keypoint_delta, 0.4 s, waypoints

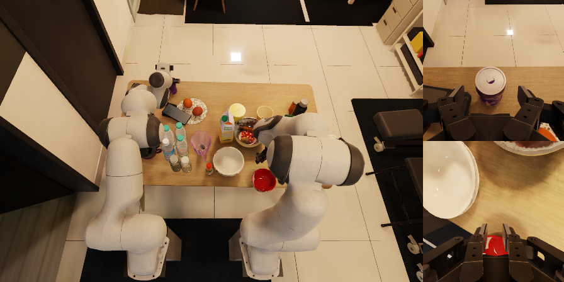R 268 1136 472, -31 94 -11, 87 33 35, 22. L -225 1108 956, 2 76 65, 100 0 -4, 72. Camera 1257, 2 89 45, 100 -2 0

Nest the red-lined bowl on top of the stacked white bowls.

R557487443542518503541503514 L500500500495500501504500500
